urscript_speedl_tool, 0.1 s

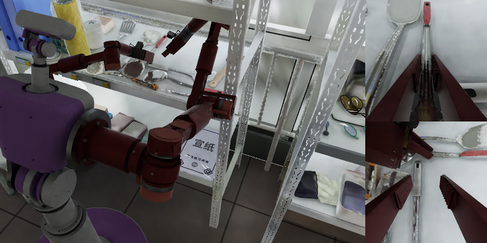R -65 785 1200, -59 77 25, 40 1 92, 43. L -174 850 1252, 32 65 69, 91 0 -42, 14. Base. Head 0 46. Camera 867, 0 71 70, 100 0 0

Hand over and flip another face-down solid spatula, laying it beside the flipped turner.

speedl(in_tool([0.000, 0.000, 0.000, 0.00, 0.00, 0.00]), a=5) # right
rq_move(133) # right
speedl(in_tool([0.060, -0.014, -0.050, 0.04, -0.02, 0.00]), a=5) # left
rq_move(255) # left
set_base([0.000, 0.000, 0.00])
set_head([0.00, 0.00])
